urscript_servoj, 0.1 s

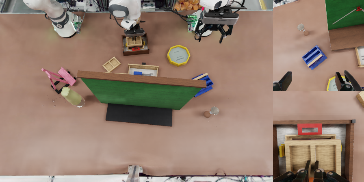R joints 56 19 20 -129 -16 147 83, 119 -4 67, 1 -1 -100, 11 -99 1, 9. L joints -69 -45 28 -142 40 110 -42, 390 366 390, 36 7 -93, -22 -96 -16, 85. Camera 870 30 1042, -34 -1 -94, 0 100 -2
servoj([0.9693, 0.3322, 0.3524, -2.2570, -0.2807, 2.5632, 1.4417]) # right
rq_move(228) # right
servoj([-1.1968, -0.7915, 0.4957, -2.4835, 0.6942, 1.9254, -0.7318]) # left
rq_move(1) # left

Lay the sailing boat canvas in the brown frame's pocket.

servoj([0.9771, 0.3726, 0.3372, -2.2372, -0.2970, 2.5946, 1.4611]) # right
rq_move(255) # right
servoj([-1.1968, -0.7938, 0.4957, -2.4851, 0.6942, 1.9254, -0.7318]) # left
rq_move(0) # left
